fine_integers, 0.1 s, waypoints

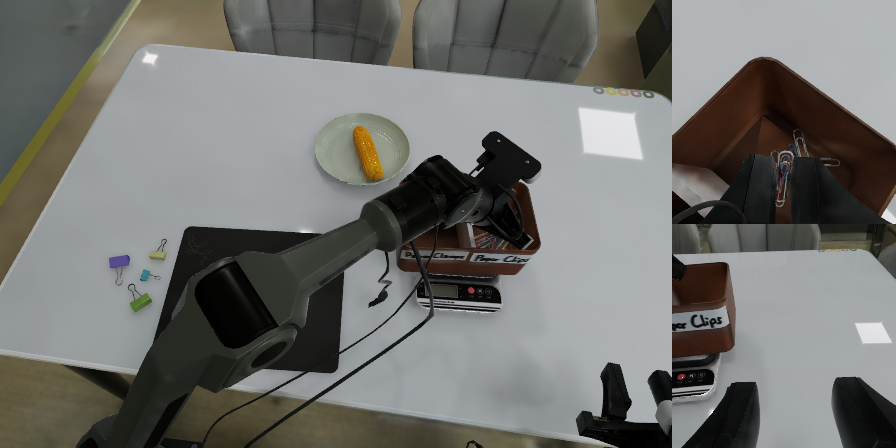R 191 -289 177, 95 0 -32, 1 -100 3, 36. L 422 -133 157, 47 -48 -74, -71 -70 0, 6. Camera 4 35 733, 52 9 -85, 18 -98 0
19129,-28914,17682,25389,432,18231,3609,42214,-13344,15679,24853,-10441,9648,597

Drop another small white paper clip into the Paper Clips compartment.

19112,-28938,17591,25331,356,18225,3588,43177,-14188,18679,23983,-10290,10905,1588
